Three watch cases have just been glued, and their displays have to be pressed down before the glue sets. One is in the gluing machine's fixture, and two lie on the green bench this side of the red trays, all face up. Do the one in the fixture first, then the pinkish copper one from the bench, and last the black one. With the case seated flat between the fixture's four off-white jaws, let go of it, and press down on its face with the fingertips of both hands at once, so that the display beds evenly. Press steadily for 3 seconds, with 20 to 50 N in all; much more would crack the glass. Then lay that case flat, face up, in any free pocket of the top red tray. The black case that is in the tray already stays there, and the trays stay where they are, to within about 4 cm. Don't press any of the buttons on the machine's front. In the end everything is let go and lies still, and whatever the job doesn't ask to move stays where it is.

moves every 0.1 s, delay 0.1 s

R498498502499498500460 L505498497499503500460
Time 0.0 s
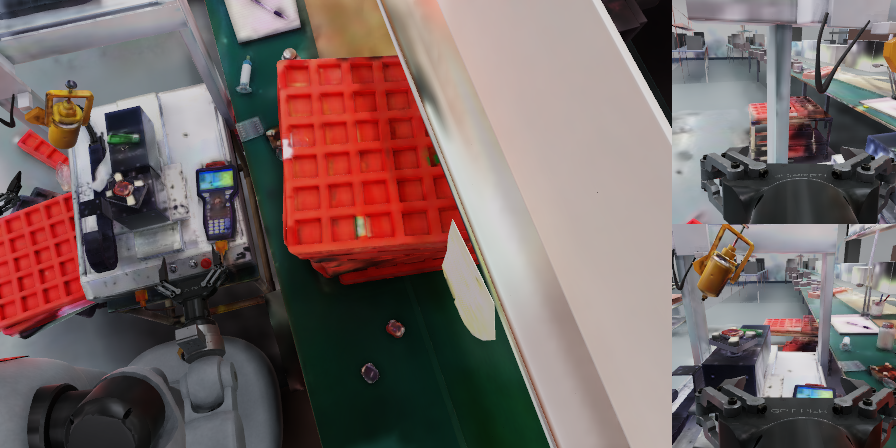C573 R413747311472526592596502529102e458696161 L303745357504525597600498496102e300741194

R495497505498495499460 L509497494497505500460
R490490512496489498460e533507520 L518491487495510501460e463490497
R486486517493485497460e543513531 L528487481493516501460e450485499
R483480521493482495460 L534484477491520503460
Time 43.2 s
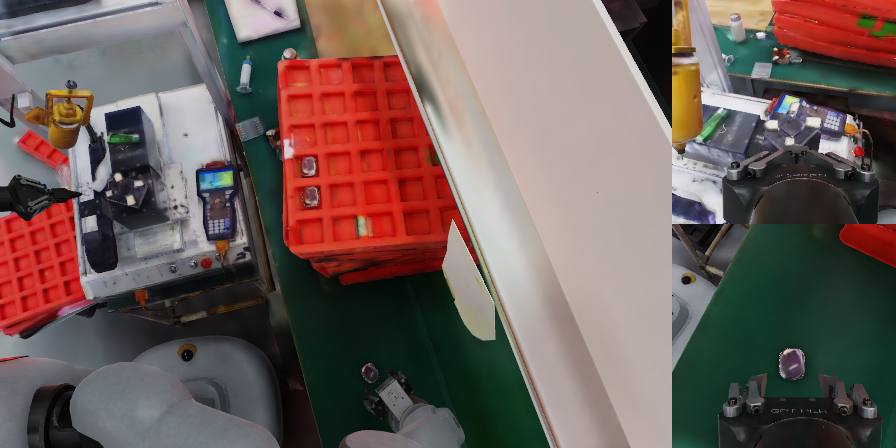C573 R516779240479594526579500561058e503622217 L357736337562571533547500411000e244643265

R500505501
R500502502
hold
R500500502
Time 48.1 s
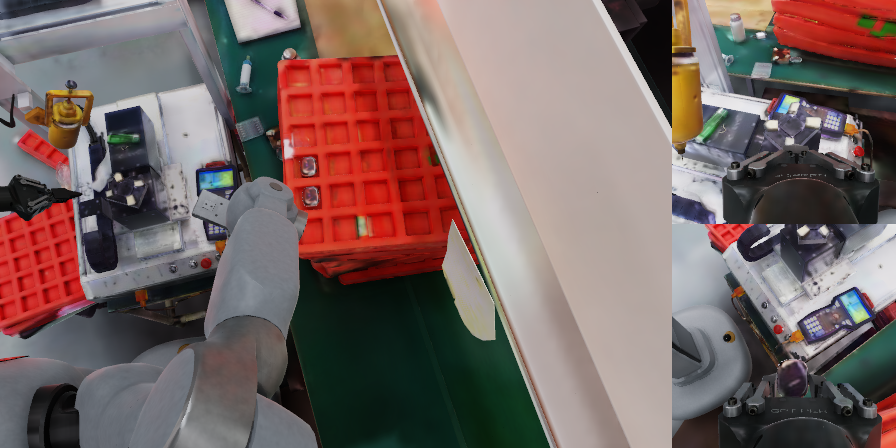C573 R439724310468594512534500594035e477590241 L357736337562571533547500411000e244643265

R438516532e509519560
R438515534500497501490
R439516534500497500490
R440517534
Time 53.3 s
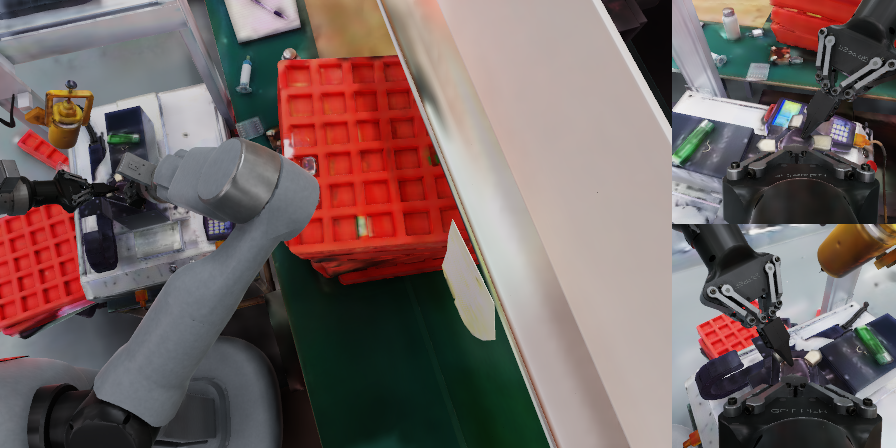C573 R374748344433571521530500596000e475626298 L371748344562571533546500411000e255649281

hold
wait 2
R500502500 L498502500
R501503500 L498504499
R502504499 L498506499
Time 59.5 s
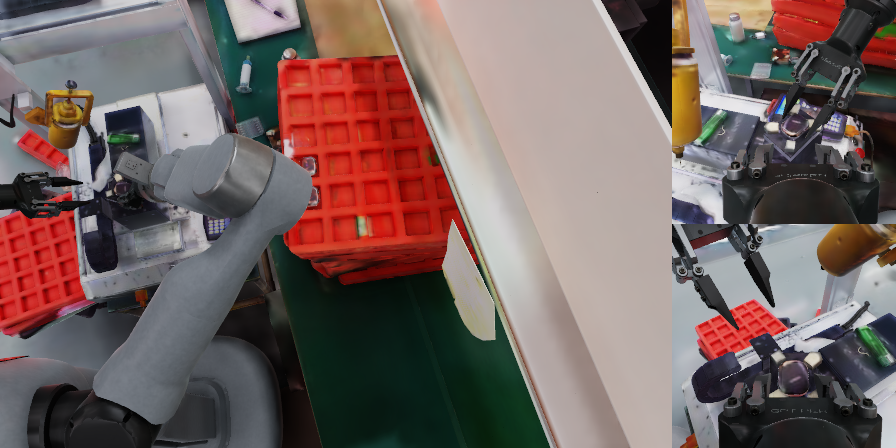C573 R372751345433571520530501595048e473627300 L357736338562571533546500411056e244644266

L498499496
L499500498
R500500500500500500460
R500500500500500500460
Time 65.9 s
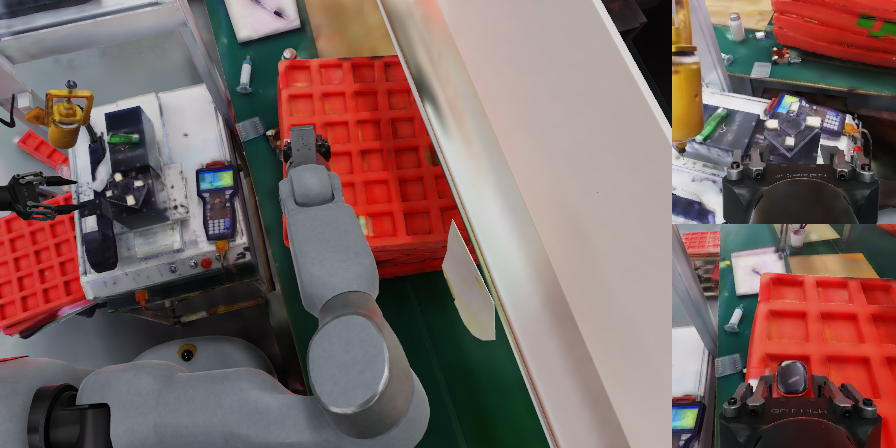C573 R478726367494571570600500508040e503620242 L357736337562571532546500411059e244641265

R498474499500500500505
R499467494503499500521
R499466487505499501518
R501471478507500501531
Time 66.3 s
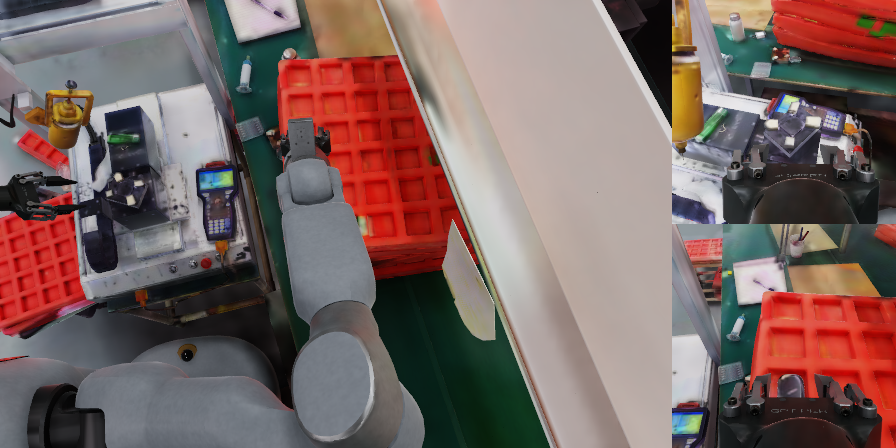C573 R478714365494569572600501508058e500614236 L357736337562571532546500411059e244641265

R501475473509500501521
R500485476506499501514
R500491483504500500500
R500495492
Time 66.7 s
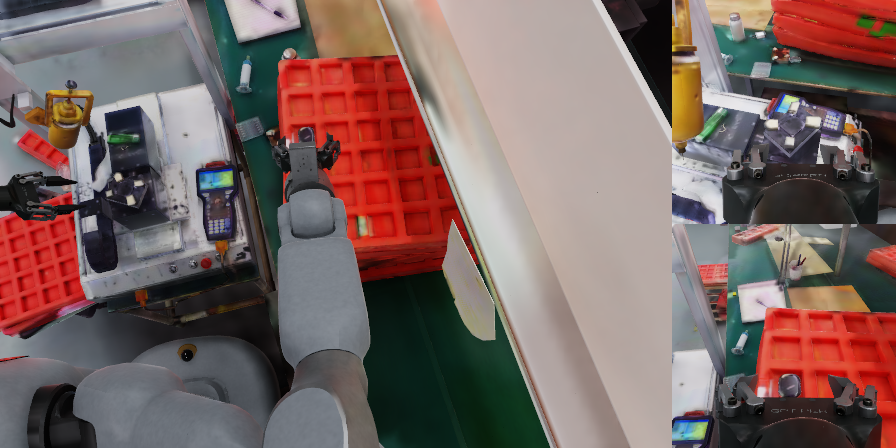C573 R479706357494561579600500508079e495608226 L357736337562571532546500411059e244641265

R498500496
hold
hold
hold
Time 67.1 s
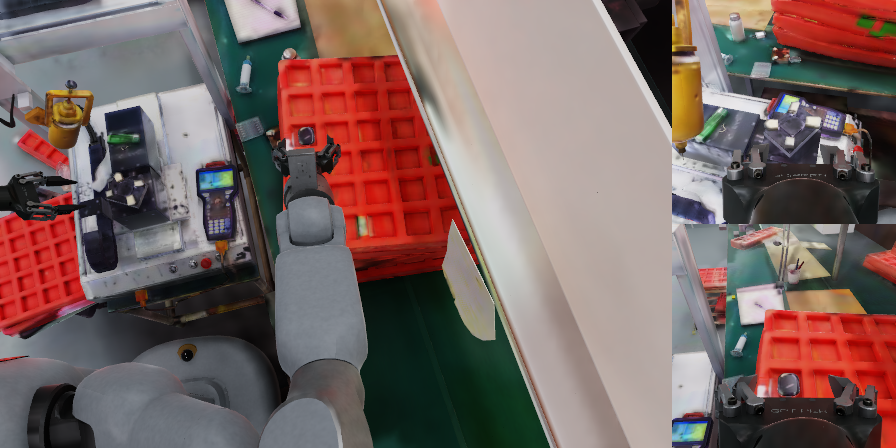C573 R479706356494561579600500508079e495607224 L357736337562571532546500411059e244641265

hold
hold
hold
hold
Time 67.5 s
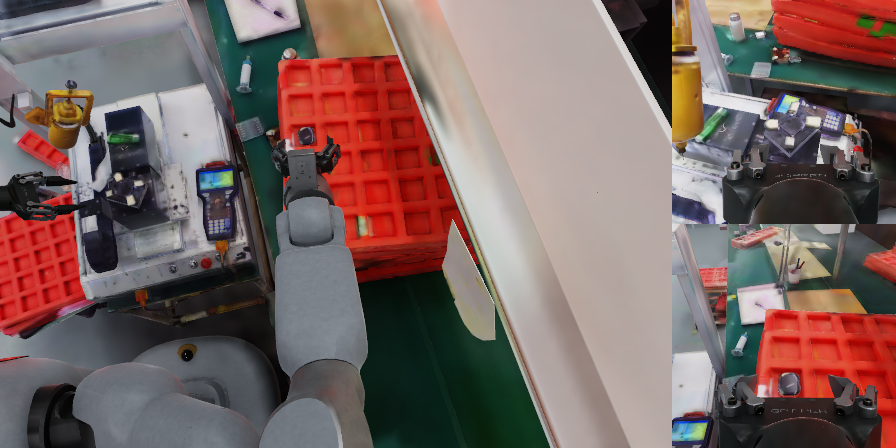C573 R479706356494561579600500508079e495607224 L357736337562571532546500411059e244641265

hold
hold
hold
hold
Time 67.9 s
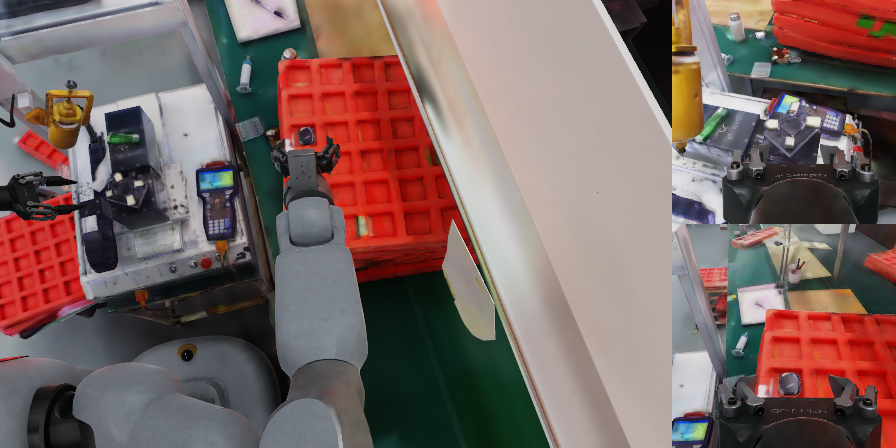C573 R479706356493561579600500508079e495607224 L357736337562571532546500411059e244641265

hold
hold
hold
hold
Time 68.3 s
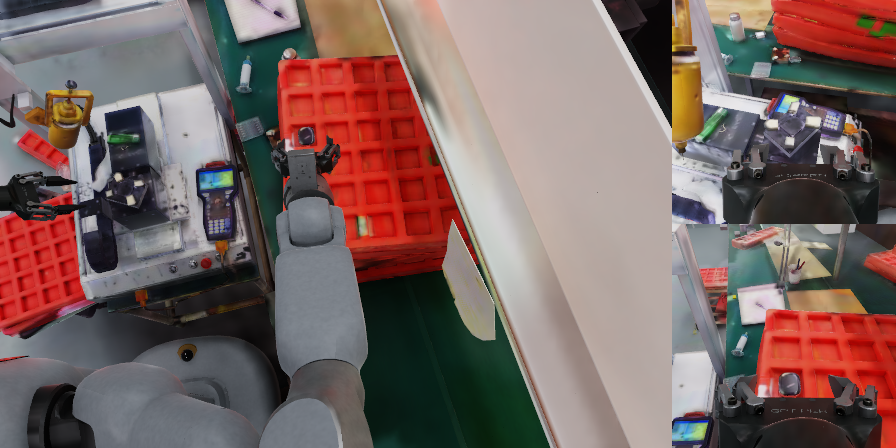C573 R479706356493561579600500508079e495607224 L357736337562571532546500411059e244641265

done
